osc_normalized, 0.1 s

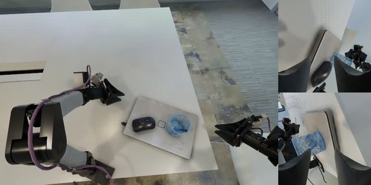R 356 -245 80, 43 77 -48, -23 -43 -88, 41. L 343 238 70, 65 -56 -52, 40 -33 85, 41. Camera 95 34 702, 43 17 -89, 37 -93 0

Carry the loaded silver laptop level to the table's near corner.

[0.001, -0.002, 0.001, 0.000, -0.004, -0.003, 0.04, 0.002, 0.000, 0.002, 0.000, 0.000, 0.000, 0.03]
